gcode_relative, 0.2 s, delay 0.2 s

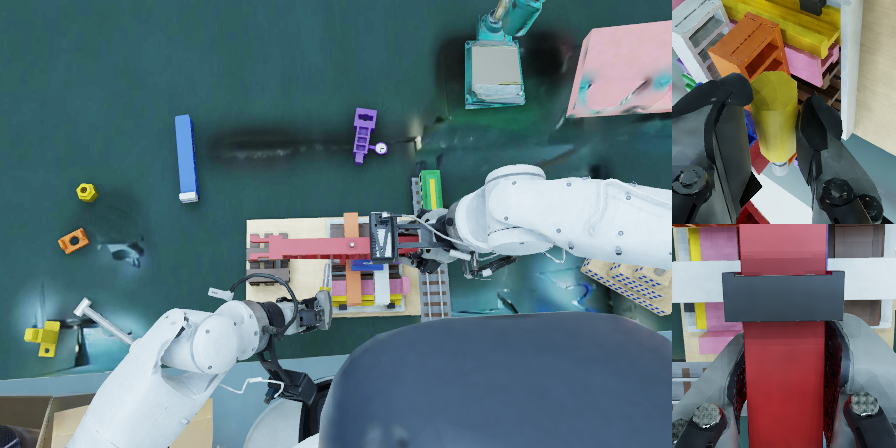R 366 -68 142, 3 51 -86, 100 -6 0, 28. L 286 68 105, 21 -64 -74, 18 77 -61, 18. Camera 170 52 1050, 26 -2 -97, -7 -100 0

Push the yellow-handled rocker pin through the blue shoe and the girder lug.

T1 G91 G1 X0.0 Y0.0 Z0.0 A0.0 B0.0 C0.0 S0.0
T2 G91 G1 X-7.8 Y-15.6 Z1.4 A-1.2 B1.2 C1.6 S0.0
